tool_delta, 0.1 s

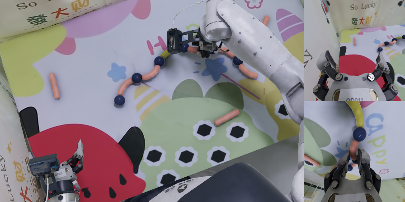R 153 1229 453, -11 99 0, 0 0 100, 20. L -255 1098 137, -24 25 94, 97 0 24, 126. Camera 1282, 0 97 23, 100 0 0

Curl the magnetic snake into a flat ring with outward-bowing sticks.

R486504497513500512486
